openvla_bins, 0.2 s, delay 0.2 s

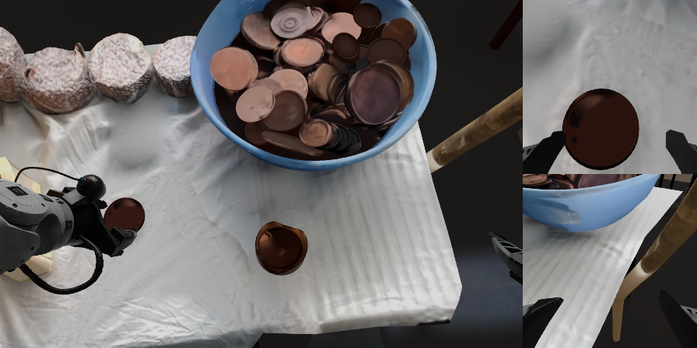R 374 72 678, -41 -39 82, 86 -45 22, 82. L -251 77 796, 26 6 96, 79 57 -24, 81. Camera 812, 0 -39 -92

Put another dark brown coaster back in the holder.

128 128 128 128 128 128 255 124 128 128 128 127 124 255
